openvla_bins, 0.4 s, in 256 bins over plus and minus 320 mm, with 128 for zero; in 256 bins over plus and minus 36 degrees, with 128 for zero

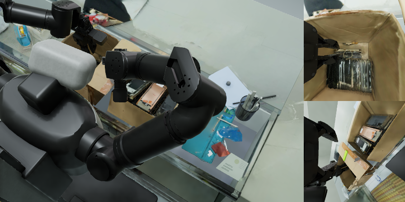R -118 -159 1146, -9 -19 98, -100 -1 -9, 83. L -294 -230 1428, 5 44 90, -54 77 -34, 17. Camera 1216, 0 -50 -87

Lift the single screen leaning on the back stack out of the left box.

128 128 128 128 128 128 230 128 129 129 128 128 128 50
